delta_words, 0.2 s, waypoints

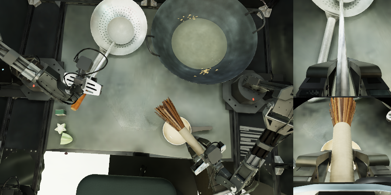R 183 893 26, -56 44 70, 78 0 62, 33. L -222 902 286, 22 81 54, 94 -1 -35, 13. Camera 1012, 1 98 22, 100 -1 0

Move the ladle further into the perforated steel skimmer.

R right 0 tipaway 0 close 33 L left 4 up 4 tipaway 6 tipright 3 close 13
